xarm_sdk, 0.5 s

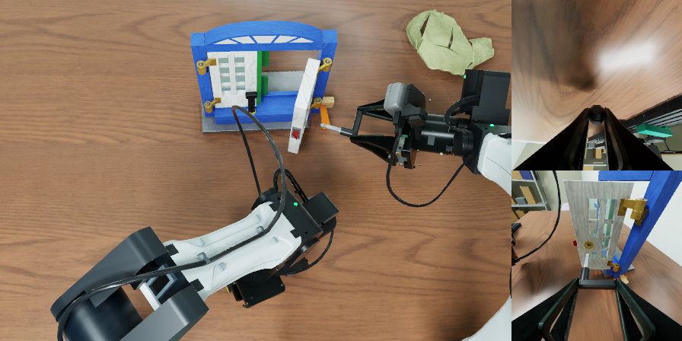R 391 -132 136, 29 90 -33, 96 -29 3, 47. L 155 68 45, -14 30 -94, -91 -43 0, 19. Camera 34 36 901, 34 0 -94, 0 -100 0
right.set_servo_cartesian([390.5, -131.5, 135.8, 174.4, -70.7, 78.2])
right.set_gripper_position(438)
left.set_servo_cartesian([155.3, 67.7, 44.5, -179.9, 19.6, -64.8])
left.set_gripper_position(177)

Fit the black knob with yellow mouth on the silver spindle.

right.set_servo_cartesian([390.7, -131.5, 136.0, 174.2, -70.7, 78.4])
right.set_gripper_position(28)
left.set_servo_cartesian([161.8, 61.4, 54.8, -179.7, 17.0, -63.3])
left.set_gripper_position(0)
